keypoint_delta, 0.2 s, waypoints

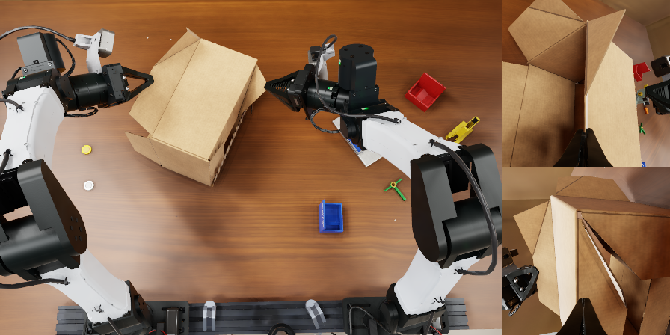R 42 754 407, -86 35 36, 32 94 -13, 0. L -199 726 404, 77 46 44, 60 -77 -24, 3. Camera 908, 0 95 30, 100 0 0

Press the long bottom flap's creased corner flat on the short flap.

R500522513500502502500502501 L500505500493513501497506499
